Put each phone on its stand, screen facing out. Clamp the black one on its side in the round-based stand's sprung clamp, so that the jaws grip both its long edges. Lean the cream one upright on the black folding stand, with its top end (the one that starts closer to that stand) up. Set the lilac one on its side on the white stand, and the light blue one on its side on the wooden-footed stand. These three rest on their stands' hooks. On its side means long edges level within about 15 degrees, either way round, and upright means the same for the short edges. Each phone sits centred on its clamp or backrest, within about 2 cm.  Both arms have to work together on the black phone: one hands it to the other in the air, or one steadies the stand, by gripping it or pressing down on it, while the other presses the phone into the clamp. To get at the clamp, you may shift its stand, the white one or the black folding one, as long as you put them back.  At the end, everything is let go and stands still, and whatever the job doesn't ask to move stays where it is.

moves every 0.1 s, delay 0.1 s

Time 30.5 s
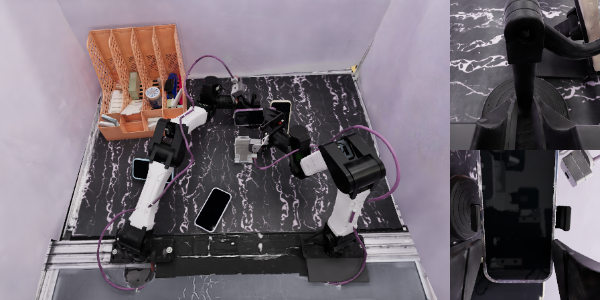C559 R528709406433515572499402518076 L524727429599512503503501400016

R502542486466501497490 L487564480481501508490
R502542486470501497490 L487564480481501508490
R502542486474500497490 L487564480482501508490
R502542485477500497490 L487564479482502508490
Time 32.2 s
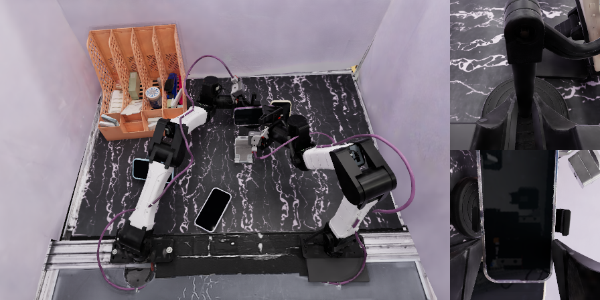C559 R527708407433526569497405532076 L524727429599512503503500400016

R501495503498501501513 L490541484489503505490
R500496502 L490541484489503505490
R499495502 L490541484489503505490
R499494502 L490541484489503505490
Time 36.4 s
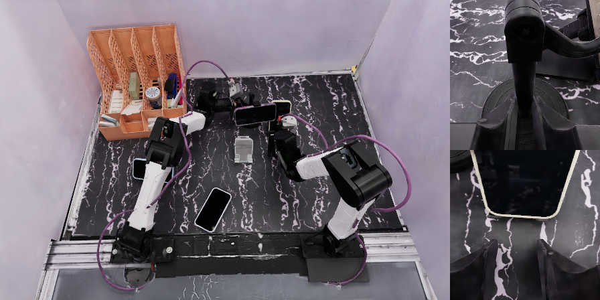C559 R545735395498548587600499503045 L522727429598510515515502401016

R501493504502503501500 L503500496
R501493504502503501500 L503500496
R501493504502503501500 L503500496
R501493504502503501500 L503500496
R501493504502503501500 L503500496
R501494504502503501500 L503500496
R500495503 L503500496
R500497501 L503500496
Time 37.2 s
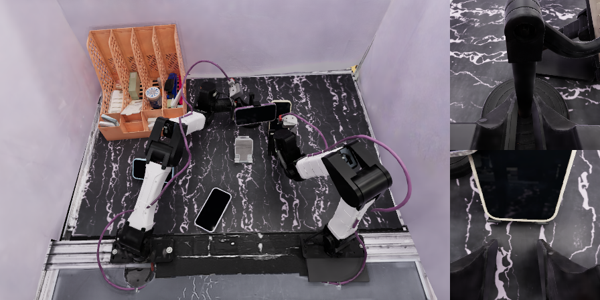C559 R545734395500547588600500501045 L522727429598510515515502401016

L503500496
L503500496
L503500496
R499502505501499500500 L503500496
R499505511 L503500496
R498506513 L503500496
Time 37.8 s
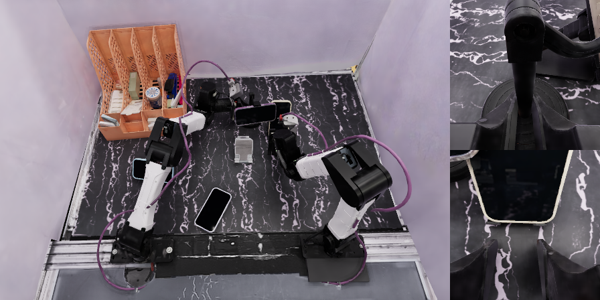C559 R545734396500547588600500499045 L522727429598510515515502401016

R499506513 L503500496
R499504510 L503500496
R498502510500497499500 L503500496
R497502508500496499500 L503500496
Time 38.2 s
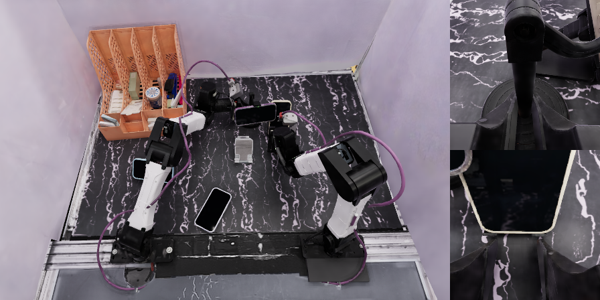C559 R546735399502547588600500498045 L522727429598510515515502401016

R496502505500496499500 L503500496
R496503503500496499500 L503500496
R496504502500496499500 L503500496
R497504502500496499500 L503500496
R496504502500496499500 L503500496
R496504502500496499500 L503500496
R496504502500496499500 L503500496
R497504502500496499500 L503500496
R497504501499496499500 L503500496
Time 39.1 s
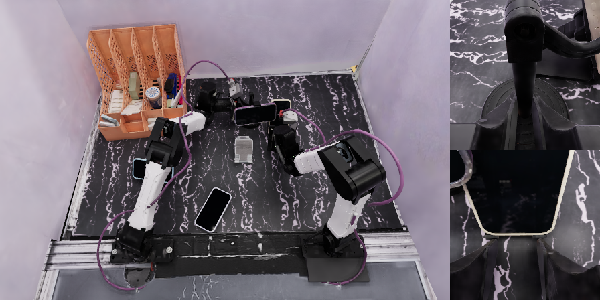C559 R546734401502546589600501498045 L522727429598510515515502401016

R497503501499496499500 L503500496
R497503501499497499500 L503500496
R498503501499497499500 L503500496
R497503501 L503500496
R498503500 L503500496
R498503500 L503500496
R498503500 L503500496
R498503500 L503500496
R498503500 L503500496
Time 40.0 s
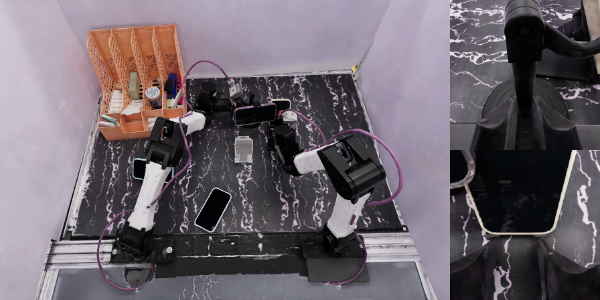C559 R545735401501546589600500499045 L522727429598510515515502401016

R498503500 L503500496
R498502500 L503500496
L503500496
L503500496
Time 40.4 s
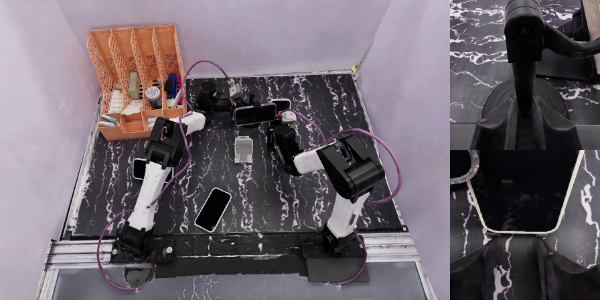C559 R545735401499547588600500501045 L522727429598510515515502401016

L503500496
L503500496
R500496488 L503500496
R500492475 L503500496
R504480462501499500505 L503502495498499502490
R510466452501498500505 L504504493497498502490
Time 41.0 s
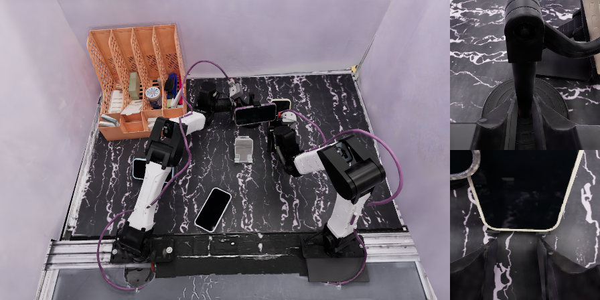C559 R545735399498547588600500502046 L522727429598510515515502401016

R518447455501496500515 L505507491495497503490
R525439460500494499512 L505509489494497503490
R529441460497491497520 L506511488493498503490
R532451458493489494512 L507513486492498503490
